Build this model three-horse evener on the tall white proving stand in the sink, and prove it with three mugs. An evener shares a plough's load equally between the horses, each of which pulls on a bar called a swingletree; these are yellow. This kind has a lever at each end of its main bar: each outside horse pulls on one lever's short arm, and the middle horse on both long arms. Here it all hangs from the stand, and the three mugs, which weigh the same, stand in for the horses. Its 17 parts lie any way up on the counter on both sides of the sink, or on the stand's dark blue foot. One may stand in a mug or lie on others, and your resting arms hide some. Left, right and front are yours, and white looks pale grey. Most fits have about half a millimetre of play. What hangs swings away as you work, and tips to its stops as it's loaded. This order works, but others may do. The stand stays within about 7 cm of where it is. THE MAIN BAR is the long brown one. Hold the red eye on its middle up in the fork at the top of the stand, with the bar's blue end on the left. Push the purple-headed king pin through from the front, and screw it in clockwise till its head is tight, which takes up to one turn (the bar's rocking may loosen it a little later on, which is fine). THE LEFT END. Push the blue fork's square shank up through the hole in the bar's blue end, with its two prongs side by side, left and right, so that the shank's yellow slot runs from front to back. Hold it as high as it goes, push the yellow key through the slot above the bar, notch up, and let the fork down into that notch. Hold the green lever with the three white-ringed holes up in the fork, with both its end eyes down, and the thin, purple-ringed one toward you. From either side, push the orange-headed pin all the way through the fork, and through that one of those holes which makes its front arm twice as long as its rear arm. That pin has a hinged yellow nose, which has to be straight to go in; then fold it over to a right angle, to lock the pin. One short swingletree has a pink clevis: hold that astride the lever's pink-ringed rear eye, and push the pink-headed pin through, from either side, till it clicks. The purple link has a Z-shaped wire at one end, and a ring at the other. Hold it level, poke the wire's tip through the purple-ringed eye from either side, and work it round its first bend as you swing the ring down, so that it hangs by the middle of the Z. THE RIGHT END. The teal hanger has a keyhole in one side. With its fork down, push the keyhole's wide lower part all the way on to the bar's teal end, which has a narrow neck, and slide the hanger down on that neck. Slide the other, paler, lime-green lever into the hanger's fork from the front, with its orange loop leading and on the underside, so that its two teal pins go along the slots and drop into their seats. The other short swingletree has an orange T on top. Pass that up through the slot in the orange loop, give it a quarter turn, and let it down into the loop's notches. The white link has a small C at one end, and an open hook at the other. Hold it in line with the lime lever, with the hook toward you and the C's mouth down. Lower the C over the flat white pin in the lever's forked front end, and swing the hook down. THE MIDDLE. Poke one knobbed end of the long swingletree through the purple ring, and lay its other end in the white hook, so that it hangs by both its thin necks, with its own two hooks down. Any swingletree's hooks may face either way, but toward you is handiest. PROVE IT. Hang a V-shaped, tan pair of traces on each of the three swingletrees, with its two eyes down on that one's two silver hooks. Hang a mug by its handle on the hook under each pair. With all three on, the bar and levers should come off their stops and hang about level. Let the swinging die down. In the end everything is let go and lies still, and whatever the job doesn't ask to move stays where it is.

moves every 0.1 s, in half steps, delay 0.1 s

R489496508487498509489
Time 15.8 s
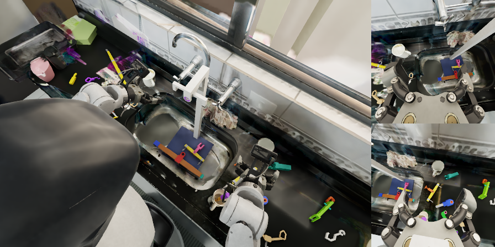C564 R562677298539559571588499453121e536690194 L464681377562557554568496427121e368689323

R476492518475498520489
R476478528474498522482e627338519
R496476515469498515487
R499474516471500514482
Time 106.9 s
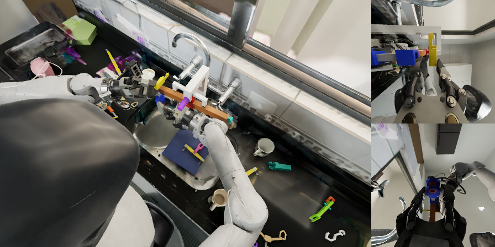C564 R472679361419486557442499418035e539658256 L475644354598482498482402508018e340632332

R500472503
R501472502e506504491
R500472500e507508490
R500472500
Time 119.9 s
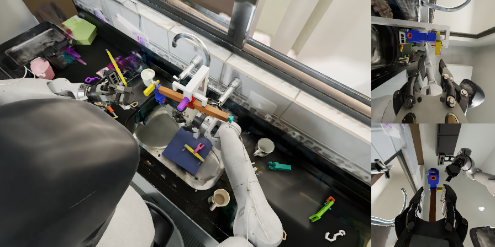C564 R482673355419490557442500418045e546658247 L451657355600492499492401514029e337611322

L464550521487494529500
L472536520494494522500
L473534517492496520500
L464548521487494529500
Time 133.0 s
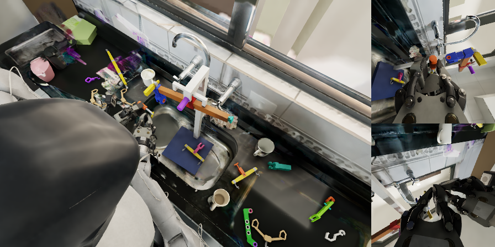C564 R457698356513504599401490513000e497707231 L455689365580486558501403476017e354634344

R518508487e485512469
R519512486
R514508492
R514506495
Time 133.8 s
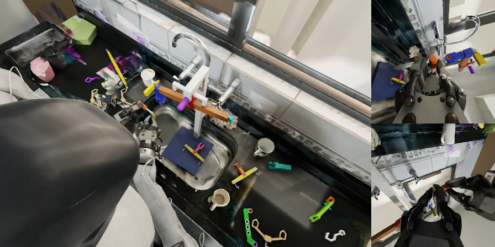C564 R461699353513504599401491513000e497709225 L455689365580486558501403476017e354634344

R514498495
R510502497
R507504500
R504504499
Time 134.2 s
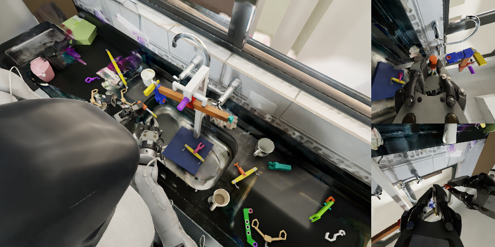C564 R463698352513505599401490513000e497709223 L455689365580486558501403476017e354634344

R504504499
R504502499
R504502499
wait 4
R500498500
R501496502
hold
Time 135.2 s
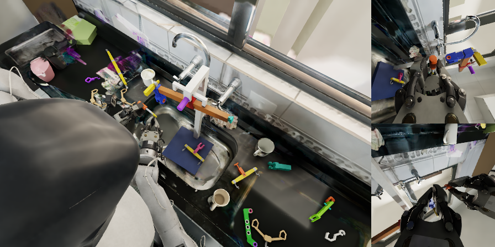C564 R464698352513505599401491513000e497709223 L455689365580486558501403476017e354634344

hold
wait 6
R495506484
R488514467
R508512450490492500514
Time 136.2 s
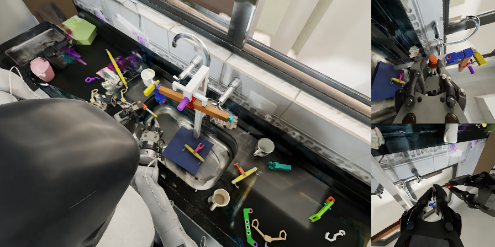C564 R464698350514504599401491514000e498709222 L455689365580486558501403476017e354634344

R532502445479486498508
R545488453483488497505e549494459
R546484454485488496500e545492460
R548492450479486498505
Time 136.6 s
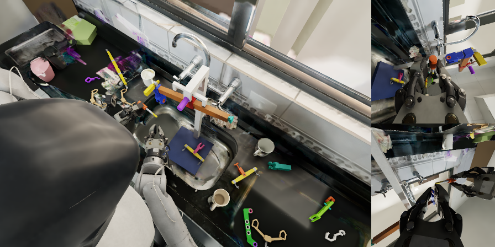C564 R469698340505516599400492506007e506708214 L455689365580486558501403476017e354634344

R551486451482486498506
R554482451480486497511
R554486448478484496508
R553482454482486496500
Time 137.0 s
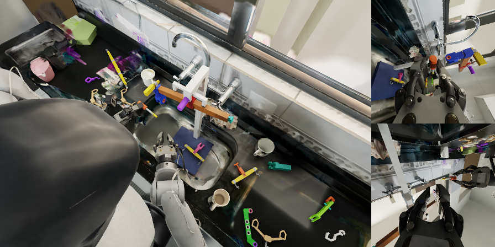C564 R477695329493532594400492495016e517705208 L455689365580486558501403476017e354634344

R556484455482488496507
R555484450480486497507e541474475
R556482455482486496500e538474477
R556486455482488496508
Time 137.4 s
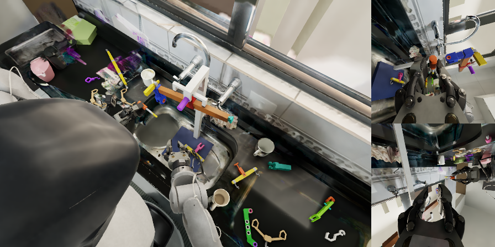C564 R487692319483546587402491485024e527699204 L455689365580486558501403476017e354634344

R558488451481490494507
R556490455481490494500
R557498456480494492500
R562506453479498491500
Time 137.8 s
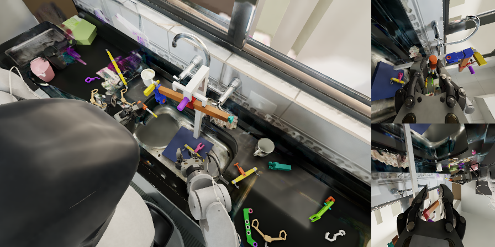C564 R497690309476558578403491477030e535693200 L455689365580486558501403476017e354634344

R559508452481498491500e547444463
R559514455480502490500e547438459
R565522453479504485500
R561524451481504487500
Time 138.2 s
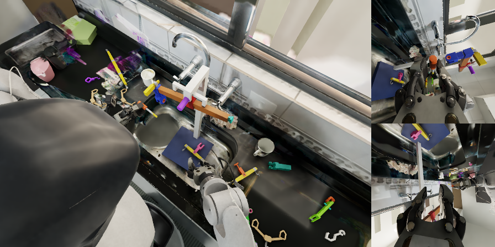C564 R508691299479570568403493478030e543683194 L455689365580486558501403476017e354634344

R541516468487504492500
R538520467484506492500e519456472
R547526459482506488500e523446466
R561528451479506485500
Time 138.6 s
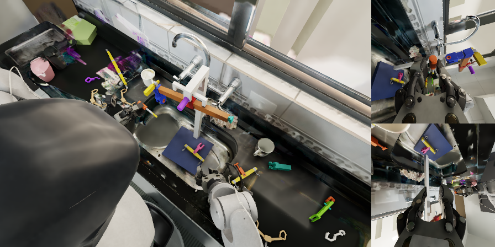C564 R516694292486578560402497481030e546676189 L455689365580486558501403476017e354634344

R540520466486504491500
R538520467487506492500
R547526456481506491500e509454469
R554530448480506490500e510446466
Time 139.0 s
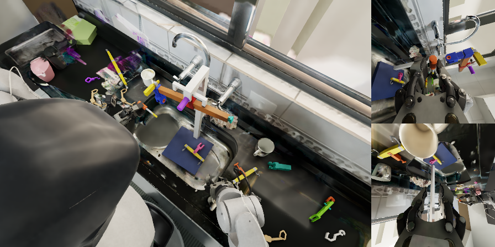C564 R525698284494585552401502484030e548669183 L455689365580486558501403476017e354634344

R540520466487504492500
R535522463486504495500
R539528452483506493500
R549532445480506492500
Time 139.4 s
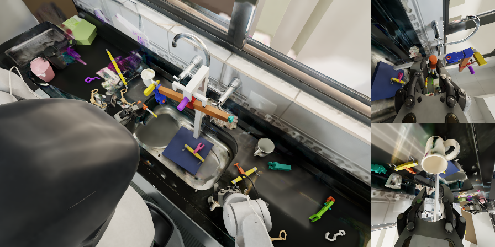C564 R533702276500590543401506487030e549662178 L455689365580486558501403476017e354634344

R546534444480506497500
R544536441482508498500e498448470
R541534443482506498500e497450472
R539536442482506498500
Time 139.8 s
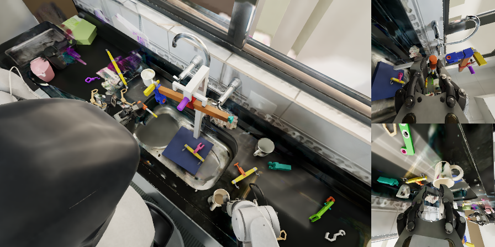C564 R541708266503595531401507490030e548654172 L455689365580486558501403476017e354634344

R541534443482508498500
R538534443482506498500
R538534443483506500500
R537534441483508500500
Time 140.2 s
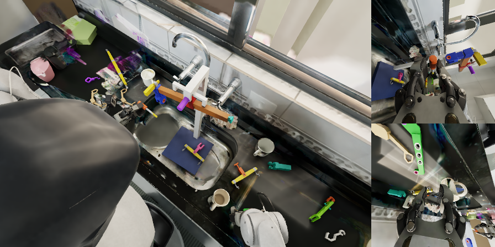C564 R548714256505598520400507493030e547647169 L455689365580486558501403476017e354634344

R535532445483506500500
R521522465488504501500
R518518470493504500500
R518518470492502499500
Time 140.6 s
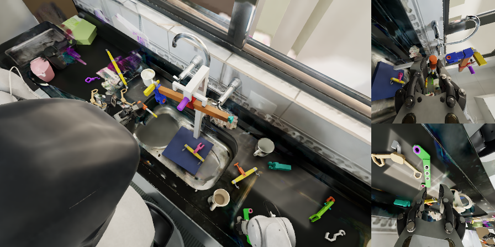C564 R553719248506599511400506496030e547643168 L455689365580486558501403476017e354634344

R518518470490502500500
R512514476493502500500
R510512480494502502500
R510510483496502501500
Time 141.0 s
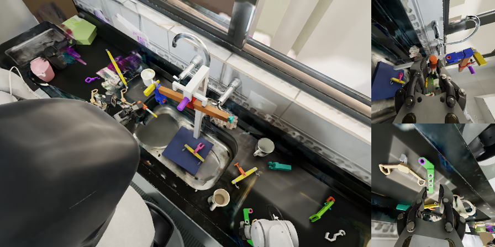C564 R556721243506600506400506497030e546642167 L455689365580486558501403476017e354634344

R508510484496502501500
R507508485
R508508484494502499500
R508508484
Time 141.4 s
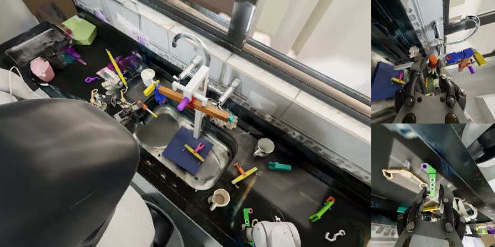C564 R558722241506600504400506498030e546641167 L455689365580486558501403476017e354634344

R504508492
R501504494
R502502496
R499502496
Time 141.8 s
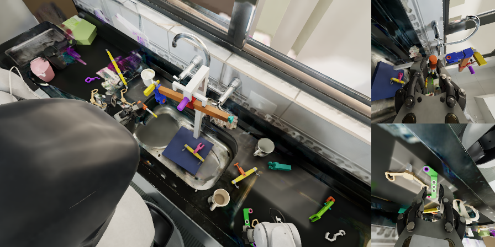C564 R559723240506600503400506499030e546641167 L455689365580486558501403476017e354634344

R499502496
R500502497
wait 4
R499522498500500503500
R498542497498502504500
R496540498
R496528501
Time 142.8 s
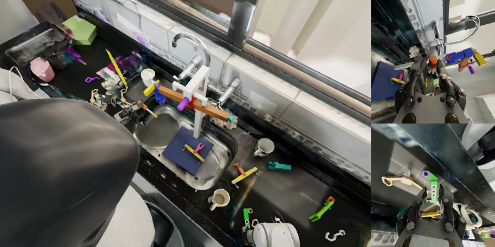C564 R559728239505600501400505499030e546644167 L455689365580486558501403476017e354634344

R498516501
R500510500
R501508502
R501508502
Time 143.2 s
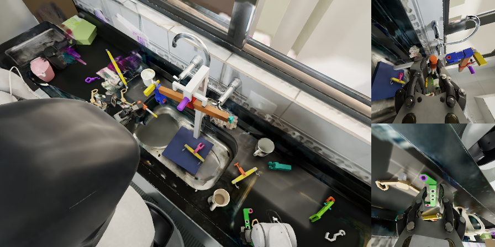C564 R558731239504600501400504499030e547646168 L455689365580486558501403476017e354634344

R500504500502500499486
R501502502502500499486
R502500499500500500491
hold
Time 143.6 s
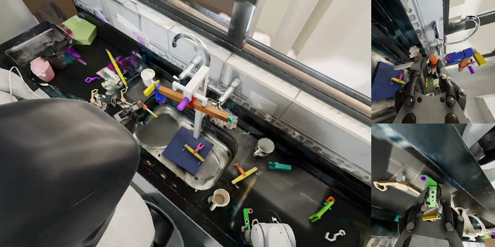C564 R558732239504600502400504499018e547646168 L455689365580486558501403476017e354634344

hold
hold
R502500499500500500482
R502500499500500500482
R500500500500500500483
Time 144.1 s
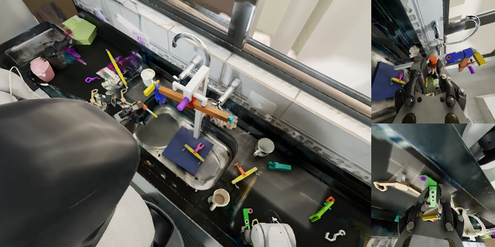C564 R558732239504600502400504499018e547646168 L455689365580486558501403476017e354634344

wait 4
R500480500
R502460499
R504446502
R504446502
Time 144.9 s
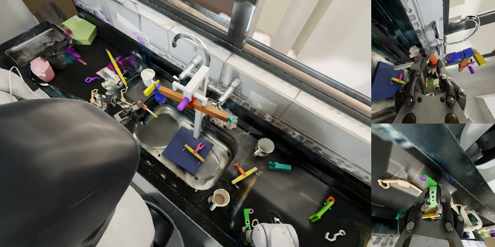C564 R558727239503600502400503500017e546643167 L455689365580486558501403476017e354634344

R502468503
R502488503
hold
hold
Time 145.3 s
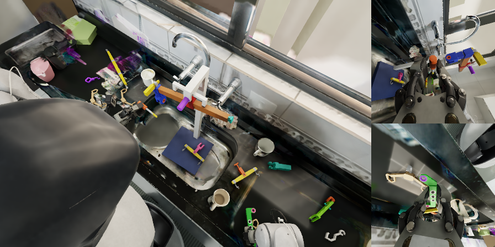C564 R558722239504600502400504499017e546640167 L455689365580486558501403476017e353634344

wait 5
R485486523508502501490 L478494521509496499490
R470474547516506501490 L458486541518492497490
R464468556518506502490 L445486554520488498490
R474480539513502501490 L464490536513492498490e471510477
R475480540513502501490 L474490529511494495490e482510486
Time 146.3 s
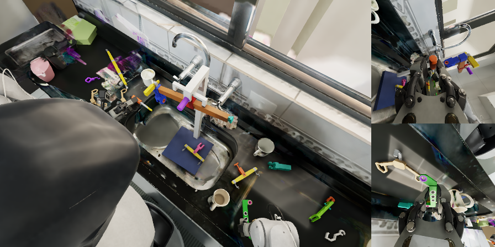C564 R553718247504599511400503503017e546641167 L448687372577478560500406466017e349635341

R468474551518506502490 L477484529510496490490
R459468559521506502490 L476484532510496490490
R474478536513502501490 L484490522508496494490
R472478540512502503490 L501490512502502489490
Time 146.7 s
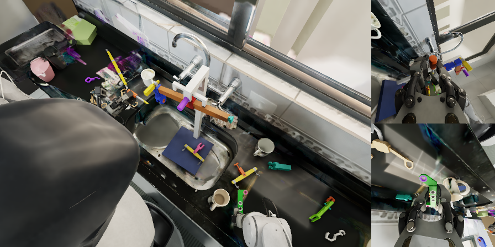C564 R547713256504598522400502507017e547643168 L444684377574469560496409459017e348636340

R468474551517506503490 L514484505499506481490
R457470561520506503490 L516482505499508478490e515520511
R471480538512502503490 L512490503499506488490e499520498
R467484539511502505490 L511496502496502488490
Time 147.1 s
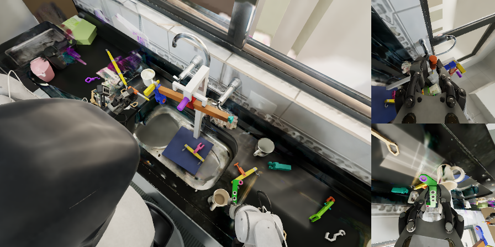C564 R541708264503595531401499511017e548649170 L446680378572461557483410460017e352638343

R458484548513506508490 L517494500492500481490
R445480557515504511490 L530494493491504477490
R466488535509502506490e499552526 L519496496495502486490e508526501
R461494535507502507490e498556531 L521500495492502489490e503530498
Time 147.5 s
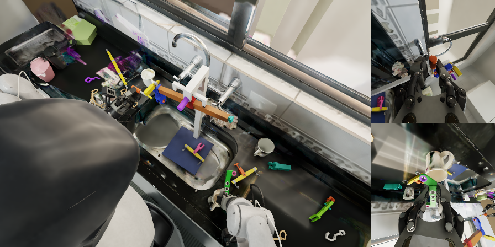C564 R533705273500592539401494514017e549657175 L450678378568454558471411465017e356642346

R447496543508504514490 L519500499487498482490
R436494551510504517490 L531498492486500478490
R460496534507502510490 L521500492492502486490
R456498532504500512490 L506502498
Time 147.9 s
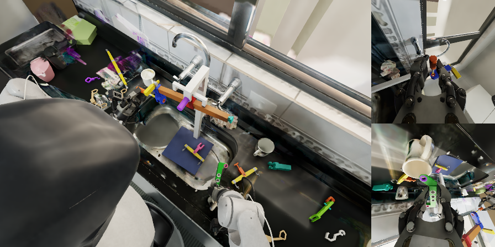C564 R524704281494590543402486517017e548668182 L455677377562451561460413471017e359648346

R447500539503504515490
R438500547506504518490 Le483514487
R456500532504502512490 Le480518482
R456502532504502512490 L492502503
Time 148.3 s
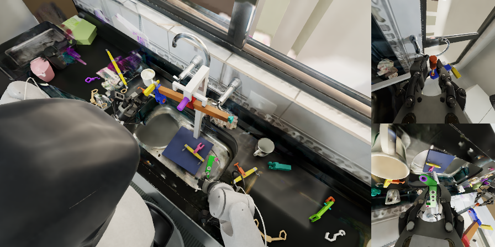C564 R514704288487588546405476519017e547675190 L456677377562451561459413472017e358650345

R447502539505504516490
R437502546504504519490
R457500533502502513490
R457498533505500514490 Le481516484
